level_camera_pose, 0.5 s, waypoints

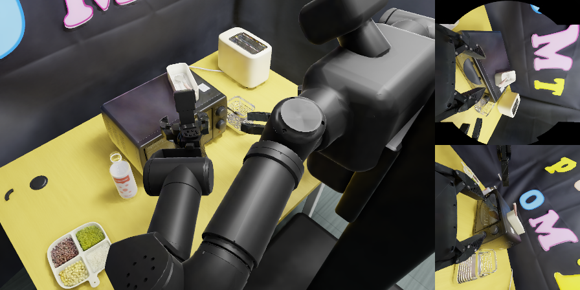R 76 761 752, -96 12 24, 27 41 87, 96. L -101 663 670, -19 42 89, 98 0 21, 83. Camera 927, 0 76 65, 100 0 0
R519690438404512524527541587096 L475666417481542589598500521083

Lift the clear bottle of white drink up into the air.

R521678438406530481484512598096 L455683392489542590599500512084
